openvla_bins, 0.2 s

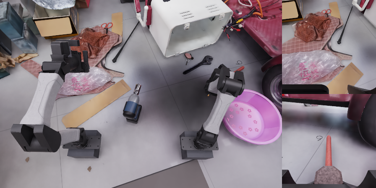R 576 -103 1103, 81 -35 48, 56 72 -41, 43. L -310 -135 814, 2 -36 93, 100 2 -2, 74. Camera 1013, 1 -46 -89

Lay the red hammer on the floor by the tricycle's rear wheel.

128 131 135 129 128 128 0 128 128 128 128 128 128 254
